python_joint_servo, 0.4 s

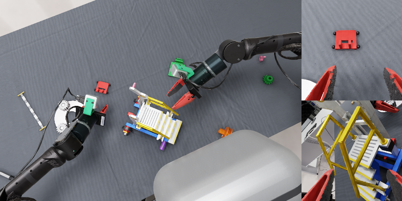R joints 23 129 -62 36 -35 -20, 343 -79 199, -15 89 -43, 76 -17 -62, 65. L joints -12 130 -63 62 41 -46, 472 168 72, 54 -48 -69, -68 -74 -2, 54. Camera 217 68 923, 21 -10 -97, -44 -90 0
right.servo_j([0.399, 2.249, -1.081, 0.634, -0.611, -0.347])
right.gripper.move(0.065)
left.servo_j([-0.214, 2.260, -1.092, 1.083, 0.708, -0.810])
left.gripper.move(0.054)

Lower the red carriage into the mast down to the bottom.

right.servo_j([0.443, 2.210, -1.017, 0.517, -0.542, -0.268])
right.gripper.move(0.067)
left.servo_j([-0.242, 2.304, -1.193, 0.995, 0.684, -0.764])
